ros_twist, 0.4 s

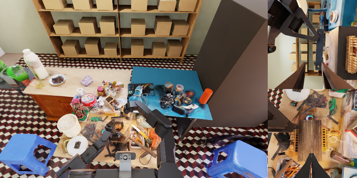R 527 62 313, -3 52 -85, 100 7 0, 1. L 476 120 316, 95 -32 1, 0 -1 -100, 31. Camera -96 -25 1340, 68 -2 -73, -1 -100 2

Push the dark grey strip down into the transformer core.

right_twist: {linear: {x: 0.001, y: 0.000, z: -0.031}, angular: {x: 0.00, y: 0.00, z: 0.00}}
right_gripper: {position: 0.000}
left_twist: {linear: {x: -0.011, y: 0.041, z: -0.002}, angular: {x: 0.00, y: -0.01, z: 0.03}}
left_gripper: {position: 0.031}
